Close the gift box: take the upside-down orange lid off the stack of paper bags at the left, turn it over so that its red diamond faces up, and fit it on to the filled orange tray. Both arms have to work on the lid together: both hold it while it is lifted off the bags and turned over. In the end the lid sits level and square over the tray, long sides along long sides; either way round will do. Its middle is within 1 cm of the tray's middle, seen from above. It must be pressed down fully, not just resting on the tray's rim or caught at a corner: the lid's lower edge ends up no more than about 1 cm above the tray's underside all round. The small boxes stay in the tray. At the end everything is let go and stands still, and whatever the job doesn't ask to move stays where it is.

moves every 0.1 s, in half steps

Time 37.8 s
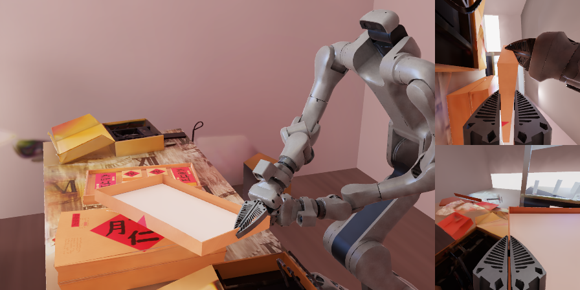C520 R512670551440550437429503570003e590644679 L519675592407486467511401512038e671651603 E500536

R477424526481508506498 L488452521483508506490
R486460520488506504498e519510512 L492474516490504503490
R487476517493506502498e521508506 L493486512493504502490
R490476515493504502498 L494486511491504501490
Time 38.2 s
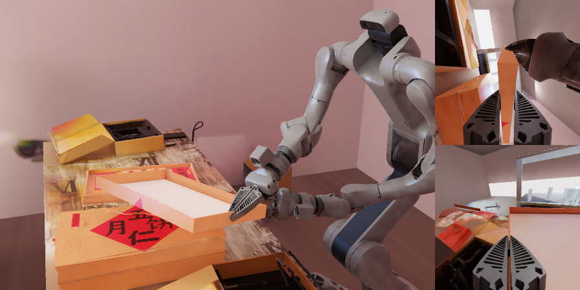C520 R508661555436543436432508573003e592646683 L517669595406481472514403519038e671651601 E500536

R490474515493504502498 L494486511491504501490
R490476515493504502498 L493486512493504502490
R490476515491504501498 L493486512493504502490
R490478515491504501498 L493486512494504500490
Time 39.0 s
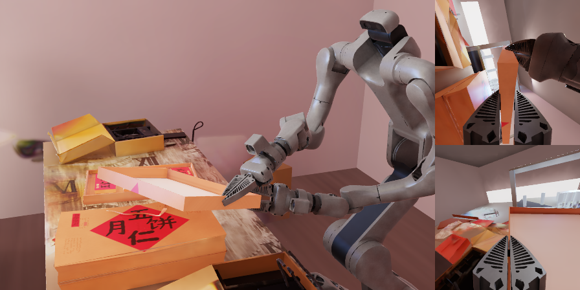C520 R503652561432536436436514575003e595648685 L514664600405477480517405527038e669652597 E500536

R488480519493506502498 L492490516494506500490
R487480518492506499498 L490490515492504499490
R486480520492504499498 L490490515491504501490
R488480519493504502498 L492488516493504502490
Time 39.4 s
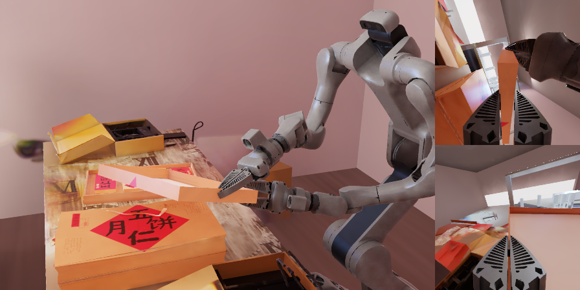C520 R500649564430533436438517577003e596649687 L512663602404477483517407531038e668652596 E500536

R490482520493504502498 L492490514493504502490
R488484521492504499498 L492490516494506500490
R487484523492504499498 L491490518494506500490
R490482522493504502498 L492490516493504502490
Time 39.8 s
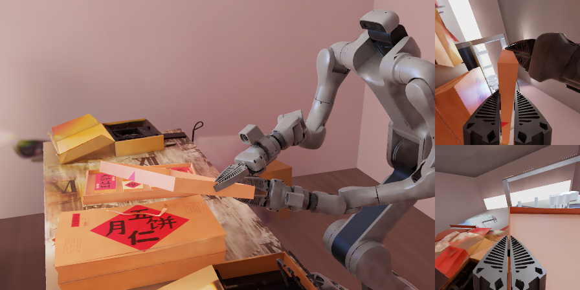C520 R497645568428529437441521578003e597649689 L510661605404475488519408535038e667652594 E500536

R490482522493504502498 L492490516491504501490
R490484522491504501498 L492492516491504501490
R488484521492504499498 L492490516494506500490
R488484521494504500498e514502503 L492490516494506500490
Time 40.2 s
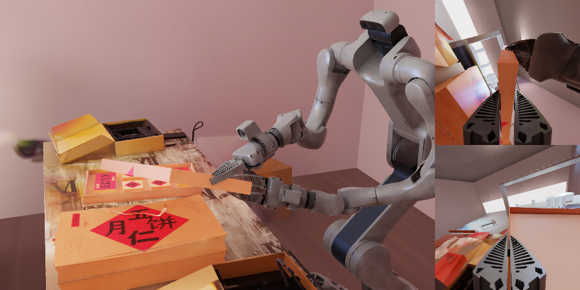C520 R494641572426526438443525578003e598650691 L509659608404475492520410540038e666652592 E500536

R490482520493504502498 L492490516493504502490
R492482521493504502498 L492490516493504502490
R491482522491504501498 L492490516491504501490
R491482522491504501498 L494490517491504501490
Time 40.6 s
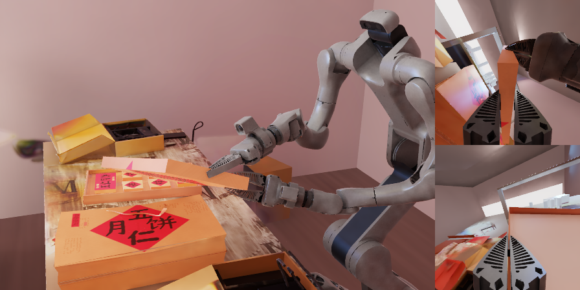C520 R492638576424522439445529579003e600651692 L507658610404474496522413544038e664651590 E500536

R491484522492504499498 L494490517493504502490
R491482522494504500498 L491490518493506502490
R490482522493504502498 L492490516491506501490
R491484522491504501498 L492490516492504499490
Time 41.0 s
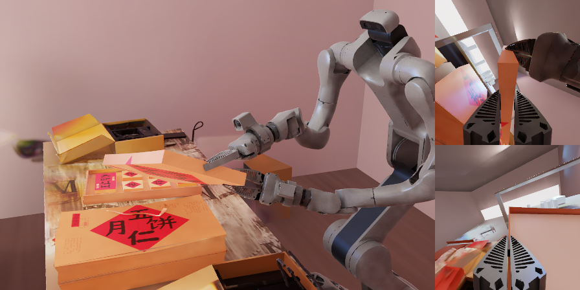C520 R489634581422519440448532579003e602651694 L506656613404473501524415548038e663651589 E500536

R493484523491504501498 L494490517494504500490
R494482521493502502498 L494488517493504502490
R494482521493502502498 L494488517493504502490
R493482523491502501498 L494488517493504502490
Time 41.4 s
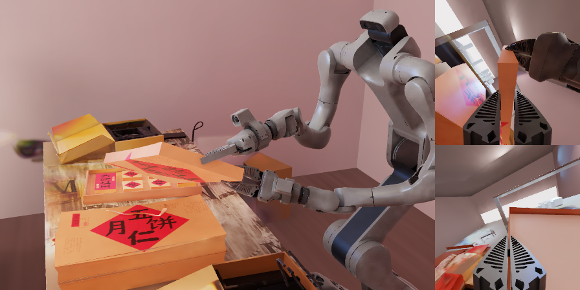C520 R487631585420515441449536578003e603652696 L504654616404473504526418551038e662651587 E500536

R493482523491504501498 L494488517493504502490
R493480523491504501498 L494488517490504503490
R493480523491504501498 L494488517490504503490
R493482523493502502498 L494490517493504502490
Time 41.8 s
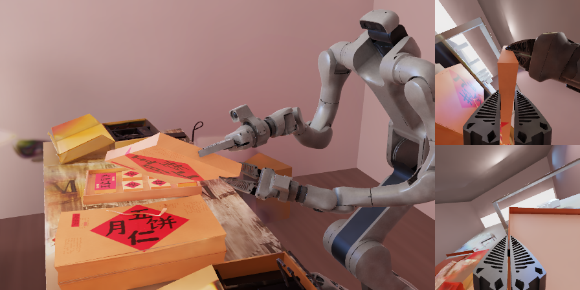C520 R485627589419511443451540577003e605652697 L503652618404472508528421555038e660651586 E500536

R495484524493502502498 L494490517493504502490
R495482524493502502498 L495488518491504501490
R495480524491504501498 L494488517491504501490
R498480523491504501498 L494488517493504502490
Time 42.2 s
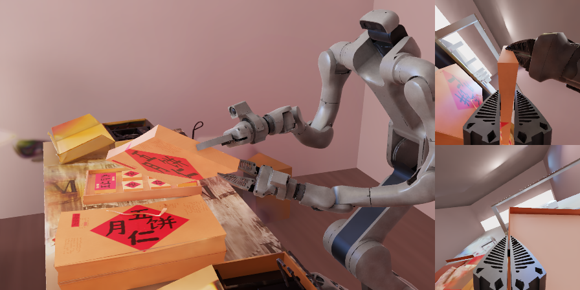C520 R484623594417507444452544576003e606653699 L502650621405472512530424558038e659651584 E500536

R498480523490502503498 L494488517492504503490
R498480523490502503498 L494488517490504503490
R498482523493502502498 L495488518491504501490
R498482521493502502498 L496488516493502502490
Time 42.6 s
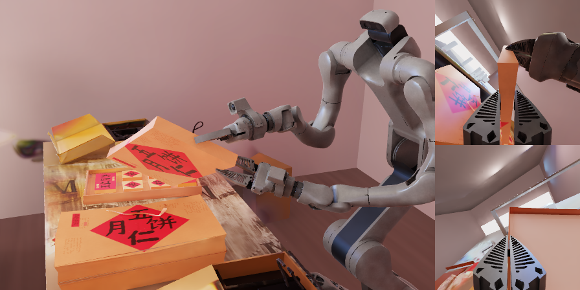C520 R482619599416503446453547575003e608653700 L501648624406471516532428562038e657650583 E500536

R498482521493502502498 L496488516493502502490
R498482523491502501498 L495488518492504503490
R498480523490502503498 L495486518490504503490
R500480523490502503498 L495488518490502503490
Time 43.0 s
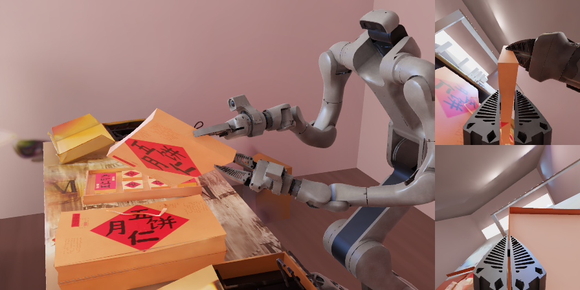C520 R481616602415499447454550573003e609653702 L500646626406471519534432565038e656650582 E500536

R499482525490502503498 L495486518491502501490
R499480525490502503498 L495486518493504502490
R500480523493502502498 L495486518492504503490
R500482522493500502498 L496486516492504503490
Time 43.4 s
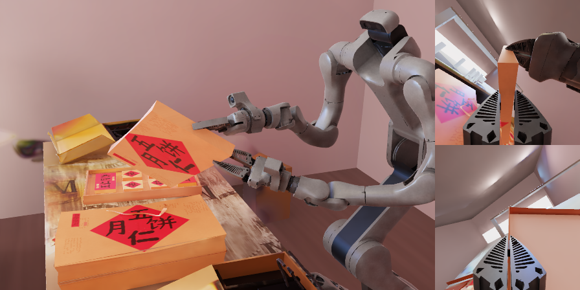C520 R480612608414495449455554571003e611653703 L499644629407471522536436568038e654650580 E500536

R500482522490500503498 L494488515490502503490
R500482523490502503498 L496488516490502503490
R500482523490502503498 L495486518492502503490
R500480523490502503498 L495486518492504503490
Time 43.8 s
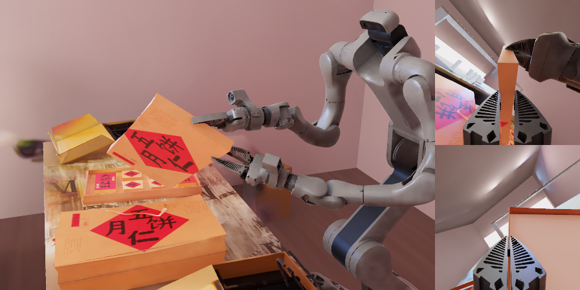C520 R480609612414490451454557568003e613653705 L497642631408470525538441571038e653649579 E500536

R502480524490502503498 L495486518490504503490
R502480524490500503498 L496484516490502503490
R502480524491500501498 L496486516490502503490
R502482522493502502498 L498486516492502503490
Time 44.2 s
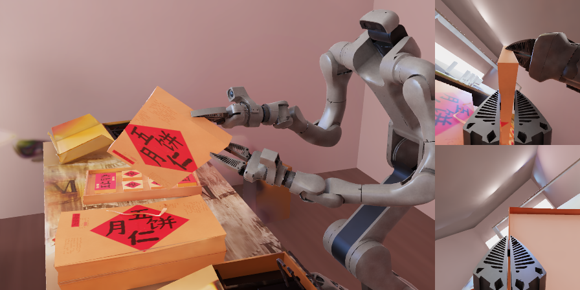C520 R479605617413486452454560565003e614653706 L497640634409471528540446574038e651649578 E500536

R502482522492502503498 L496486516492502503490
R502482524490500503498 L495486518492502503490
R502480524490500503498 L495484518490502503490
R503480525490502503498 L496484516490502503490
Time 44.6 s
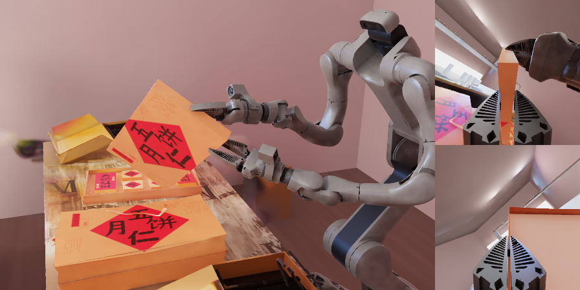C520 R479601622413481455454563562003e616653707 L496637636410471531542451577038e649649577 E500536

R503480525490502505498 L498484516490502503490
R504482523490500503498 L496486516490502503490
R502484524490500503498 L496486516492502503490
R502482522490500503498 L496486516492502505490
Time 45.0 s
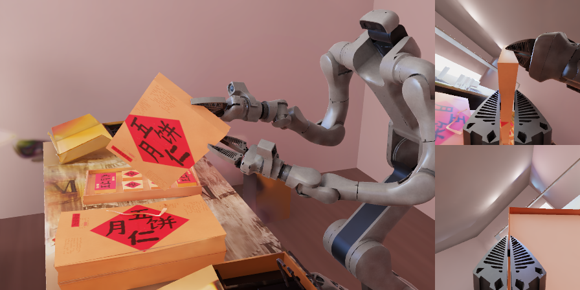C520 R478597627413477457453566559003e618653707 L495635639411471534544457579038e648648575 E500536

R502482522490500503498 L496486516490502505490
R503482525490500503498 L496486516490502505490
R505480526490500505498 L498484516490502503490
R503480525490502505498 L498484516490502503490
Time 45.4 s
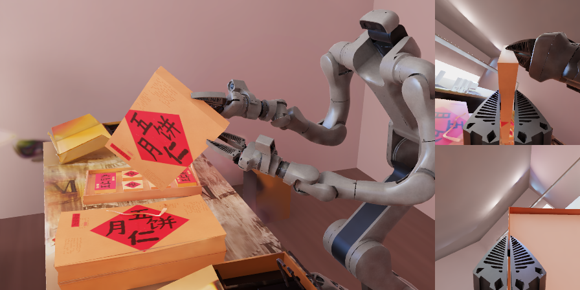C520 R478594632413472459452568555003e619653708 L494632641412471537546463581038e646647574 E500536

R503482525490502503498 L498484516490502505490
R503484525490500503498 L496486516490502505490
R503482525490500505498 L498484516490502505490
R504482523490500505498 L498484516492502503490
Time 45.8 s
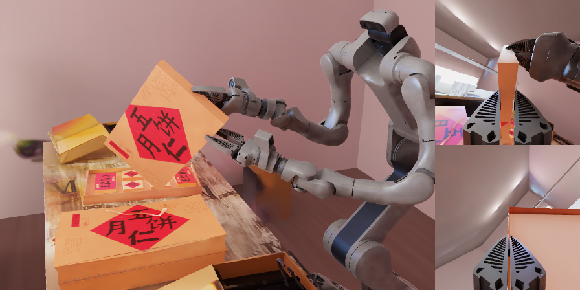C520 R479590636414467462450571550003e621653708 L493629643413471539547470583038e643647573 E500536

R506464552479502509498 L493468529479502509490
R508442580469502514498 L488452543468502516490
R513436590464502516498 L487442544464502516490
R514440587464500516498 L489442541462502515490
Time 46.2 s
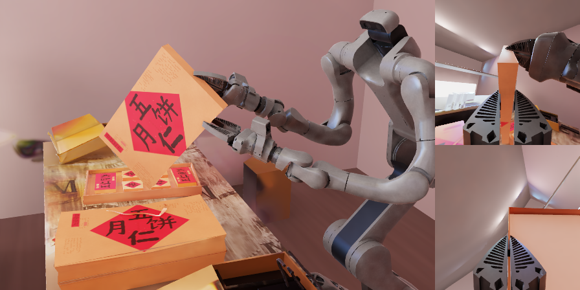C520 R480580649417454470445574538003e624653707 L491621649415471545549489586038e639645570 E500536

R516448577464498516498 L491448529462500515490
R516456566464496516498 L492452521461498517490
R515468551462492515498 L495458507462494515490
R511476538463490514498 L497464497463490514490
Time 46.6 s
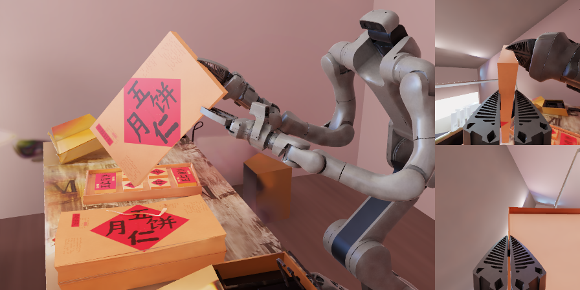C520 R483571664424437483435574513003e624652703 L489611652417475550546520586038e633640564 E500536

R507484522469490509498 L499472487466490511490
R505492510473490509498 L501478481471490508490
R505494504476488508498 L502482479474490507490
R502496501476488506498 L502482477476490506490
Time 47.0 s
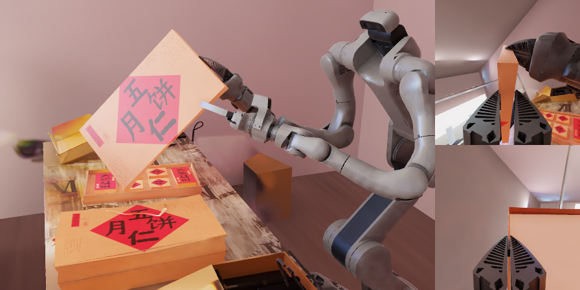C520 R483569667429431490430572497003e623652699 L489607649415479549539537584038e632636559 E500536

R501496496476490506498 L503482475476490506490
R502498494476490506498 L501484475476490506490
R501498496484492502498 L502488484483492504490
R501498496484492502498 L504488484483492504490
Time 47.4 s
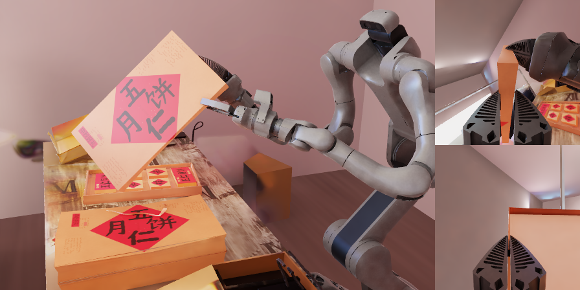C520 R483569667431428496429568483003e622651695 L489605644413483546532550580038e632633555 E500536

R504500495479490505498 L505484481479492505490
R504500495476488506498 L505482476477490504490
R502498494485490505498e487502499 L504486484483494504490
R504498495483492504498e485502501 L504484484481494504490
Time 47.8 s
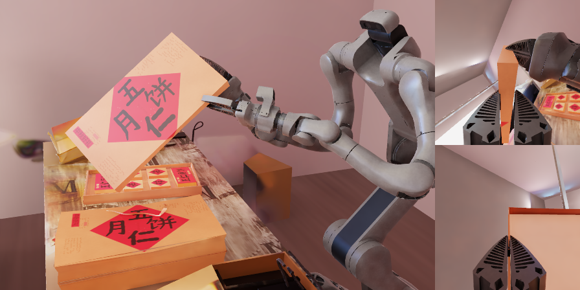C520 R483570667433425502429563468003e620651691 L490602640410487543526562574038e632629551 E500536

R503500497479492505498 L506480483477492504490
R504500500476490506498 L507478481474490505490
R503500499474488505498 L508476484474490505490
R503500499474488505498 L508476484474490505490
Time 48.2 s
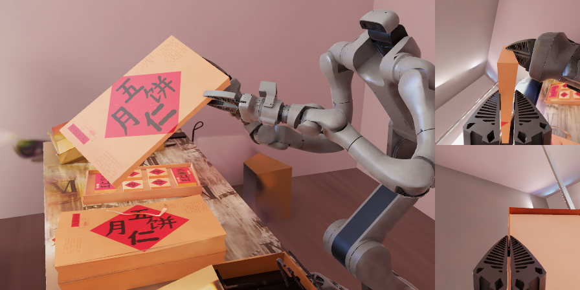C520 R483571668435424509429555456003e618650689 L491598636408491539521573565038e630625548 E500536

R504498500474490507498e482498491 L508474484474490505490
R504500500474490507498e480500497 L509474486474490505490
R504498500476490506498 L511472489474490505490
R505498498476488506498 L511472489474490505490
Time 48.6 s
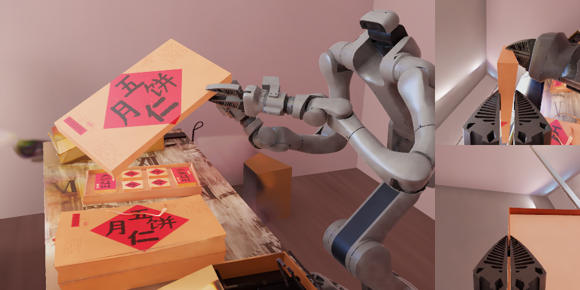C520 R484572669437425519432543441003e615650686 L493593633406494533513585551038e626619545 E500536

R503496497485492505498 L507480494484494502490
R503496497485492505498 L507480494484494502490
R504498500479490505498e482502502 L510476495479492505490
R504498500474490505498e478500500 L511470494474490505490
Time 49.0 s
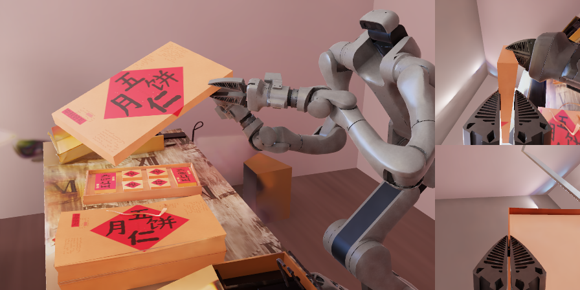C520 R483572669437427526434532432003e613649684 L494589631404496528508591540038e620613543 E500536

R505494498487494506498 L508480497483494504490
R503494497485494505498 L508480497486494503490
R503498497478490507498 L510478497479492505490
R503498499476488508498e483496489 L511470498476490506490
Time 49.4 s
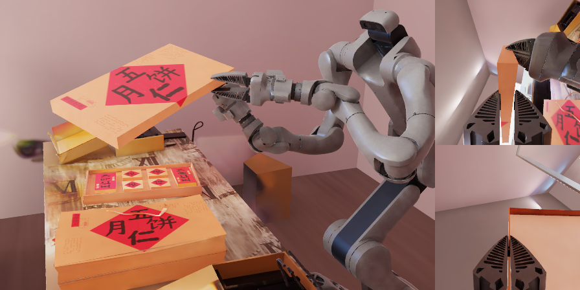C520 R483573669438428532437522425003e610648683 L496585630403496523503596527038e613606543 E500536

R504494500485492507498e485500501 L506480500486496503490
R504492500494498504520 L503488503e492500505
R505496498499498502520 Le502514507
R503498497500498500516 L501504503
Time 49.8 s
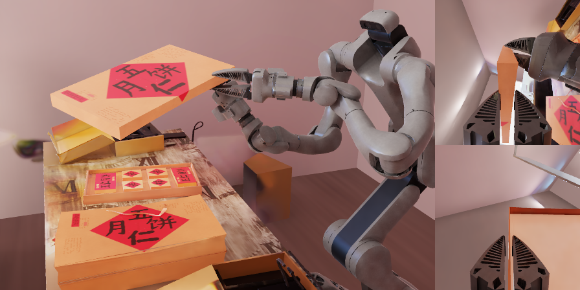C520 R484572669439429533438517423020e608648683 L496583630403497522502597524038e610603543 E500536

hold
hold
hold
hold
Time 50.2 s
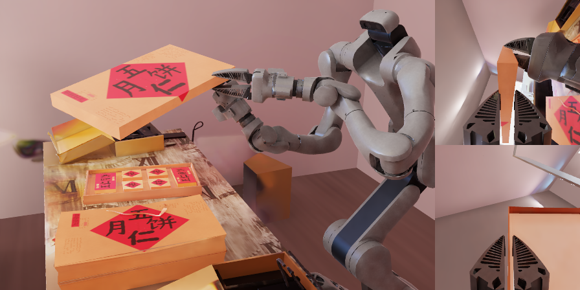C520 R484572669438429533439517423021e609648683 L496583630403497523502597524038e610604543 E500536

L500492500
L501486498
L501476496
L502474494e496506505
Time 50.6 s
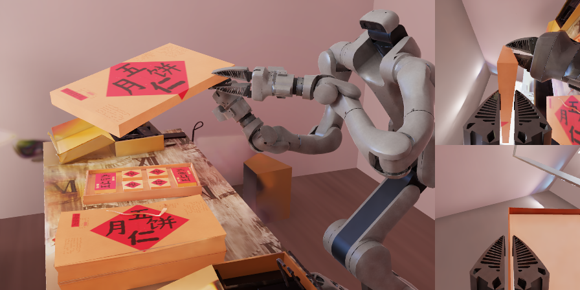C520 R484572669438429533439517423021e609648683 L496581629403497522502597523038e610603543 E500536

L502474494e497512507
Re492504510 L502484501
Re490504509 L500488500
R500496504 L501482498
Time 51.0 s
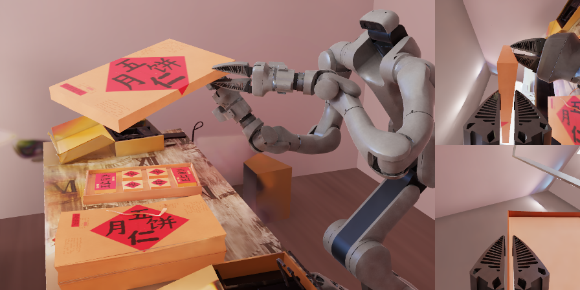C520 R484572668438429533439518423021e608649684 L496578629403497522502597524038e610604543 E500536

R501498503 L501486498e497514507
L501488498e498520510
L502496501
L502494501
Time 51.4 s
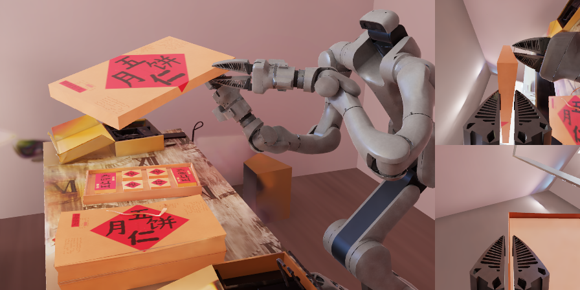C520 R484572669438429533439517423021e608649684 L496576628403497522503597524038e610606544 E500536

L501488498
L501486498e496516511
L502488501e497520514
L500498504
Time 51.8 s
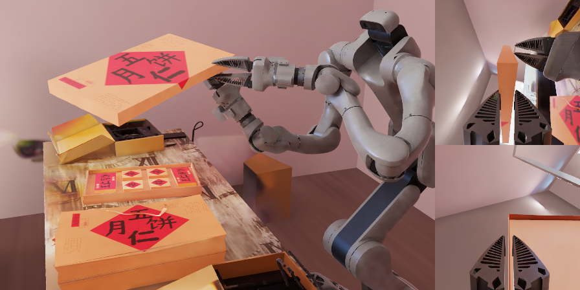C520 R484572669438429533439517423021e608649684 L496573628403497522502597523038e610607545 E500536

L501496503
L501492498
L501490498e498514510
L502490501e497518514
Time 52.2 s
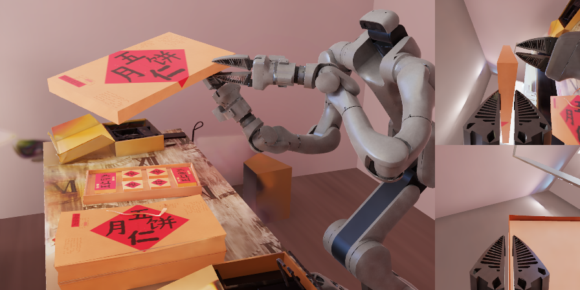C520 R484572669438429533439517423021e608649684 L496572627403497522502597523038e610608545 E500536

L501498503
L500496500
L500494500
L499496502e496512511
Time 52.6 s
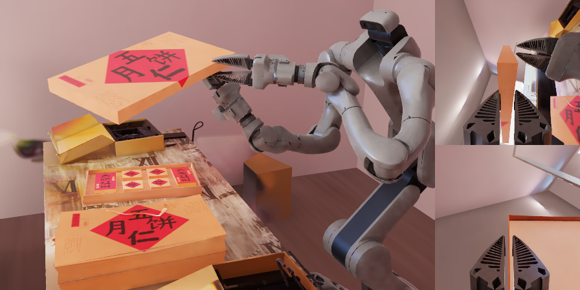C520 R484572669438429533439517423021e608649684 L497572627403497522502597524038e610610546 E500536

L500494500e496514511
L502496501
L502496501
L500494500
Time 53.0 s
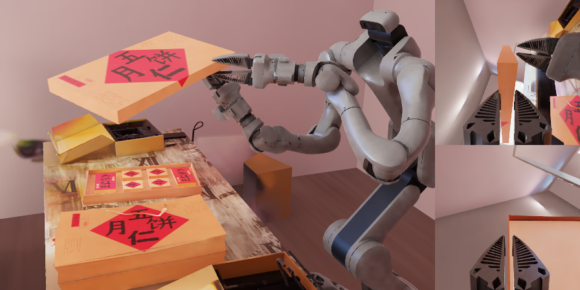C520 R484572669438429533439517423021e608649684 L496571627403497523503597524038e610611547 E500536

L500492500
L500494500e497508507
L500494500e497508507
hold
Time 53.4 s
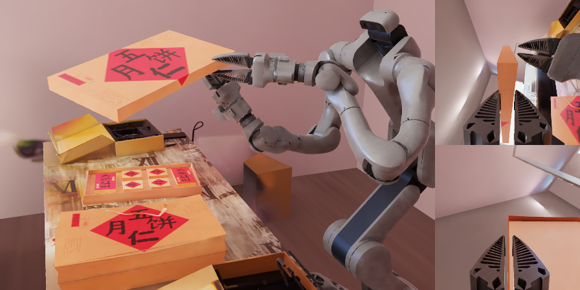C520 R484572669438429533439517423021e608649684 L496570627403497523502597524038e610612548 E500536

hold
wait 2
R500500506502502501500e499500502
R499498519508504501500e507504509
R499498536521506502500e517508522
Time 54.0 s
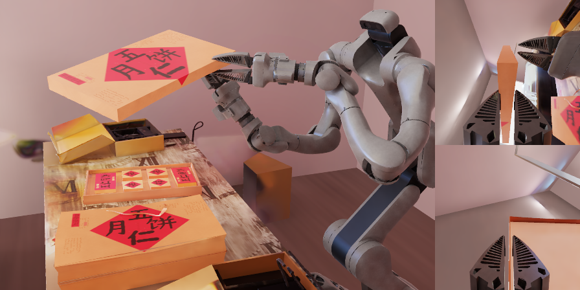C520 R483572671439427531437520425021e609649686 L496570627403497523502597524038e610612548 E500536

R503502544532506501500e531512537
R506508547543508499500e541514550
R506514541557512496500e550514560
R506530530572512491500e558510572
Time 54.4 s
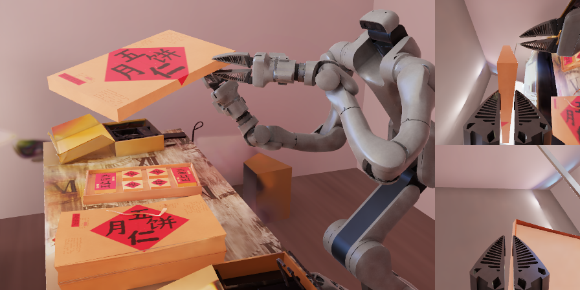C520 R483572681440420510432544441021e616652696 L496570627403497522502597524038e610612548 E500536

R504554519583514485500e567506581
R500586511593516476500e575500589
R495620513600518468500e578490592
R494652528606520463500e579482595
